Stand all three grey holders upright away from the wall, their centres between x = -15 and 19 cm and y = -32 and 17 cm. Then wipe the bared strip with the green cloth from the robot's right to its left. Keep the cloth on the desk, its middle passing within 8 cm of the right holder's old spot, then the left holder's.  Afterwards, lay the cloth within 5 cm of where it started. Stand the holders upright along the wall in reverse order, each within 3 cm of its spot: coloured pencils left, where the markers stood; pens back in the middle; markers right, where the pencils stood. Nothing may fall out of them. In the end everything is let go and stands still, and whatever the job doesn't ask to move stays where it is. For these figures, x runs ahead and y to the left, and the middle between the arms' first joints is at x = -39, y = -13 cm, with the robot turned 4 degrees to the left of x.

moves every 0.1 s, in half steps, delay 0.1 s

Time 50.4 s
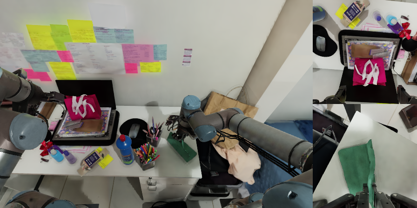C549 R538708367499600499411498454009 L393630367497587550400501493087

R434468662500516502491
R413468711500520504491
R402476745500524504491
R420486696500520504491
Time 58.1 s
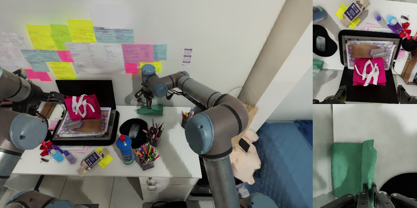C549 R492712430500600500497500400009 L393630367497587550400501493087

R506502502
R508500502
R508500502
R508500502
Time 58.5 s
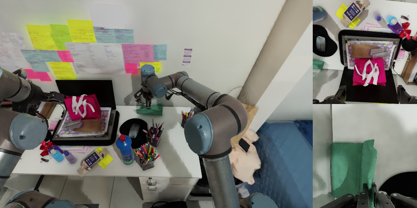C549 R491713430500600500497500400009 L393630367497587550400501493087

R506500502
hold
hold
R498496500
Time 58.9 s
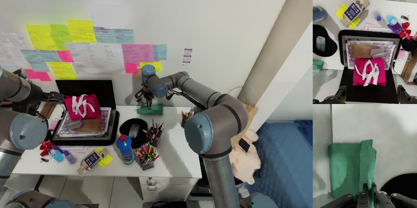C549 R492714430500600500497500400009 L393630367497587550400501493087

R498496500
hold
hold
hold
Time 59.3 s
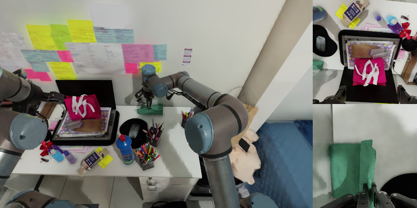C549 R492713430500600500497500400009 L393630367497587550400501493087

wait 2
R500500498498504500491
R506498496498512502491
R514496493498526502491
R525494487498542504491
R537492484496558506491
R545490479496572508491
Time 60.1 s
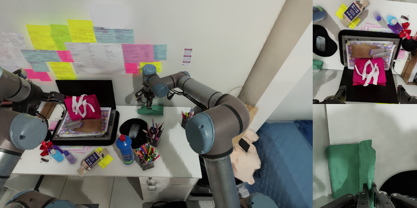C549 R493712429499600499488499401009 L393630367497587550400501493087

R552488475493584510491
R556486469491594510491
R560486465489600509491
R560486463489602509491
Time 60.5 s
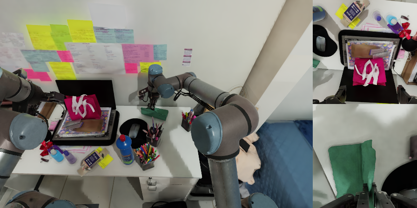C549 R499711426495600498456496410009 L393630367497587550400501493087

R558488461488602507491
R556490461488598507491
R550490463488590507491
R544492467488580505491
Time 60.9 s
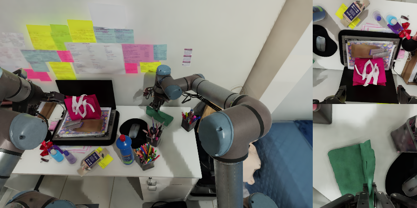C549 R505709422490599496423490436009 L393630367497587550400501493087

R538494472490566505491
R527496480492548504491
R519498487496532502491
R512500493498518502491
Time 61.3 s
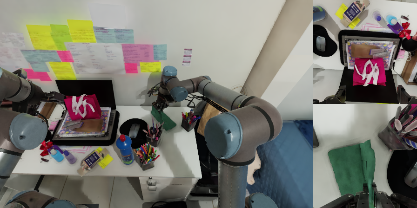C549 R510708418487599495409486461009 L393630367497587550400501493087

R508500496500510500491
R506500498
R504500500
hold
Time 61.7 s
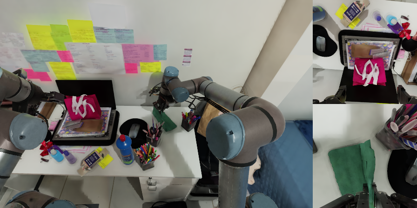C549 R511708417486599495407486467009 L393630367497587550400501493087

hold
hold
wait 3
R505498490500496500491
R524488459500492500491
